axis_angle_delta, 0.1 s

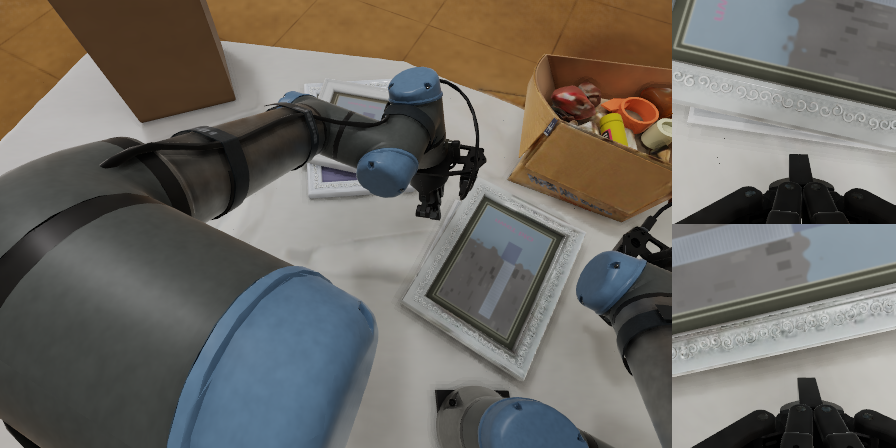R 222 -464 90, 10 14 -98, 69 -72 -4, 0. L 404 -199 86, -21 -31 -93, -92 39 8, 0. Camera 72 0 745, 43 2 -91, 1 -100 -1

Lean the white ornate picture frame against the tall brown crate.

right position: 0.0 0.0 -0.3
left position: 0.0 0.0 -0.3; rotation: -0.41 0.54 -0.74 0.1
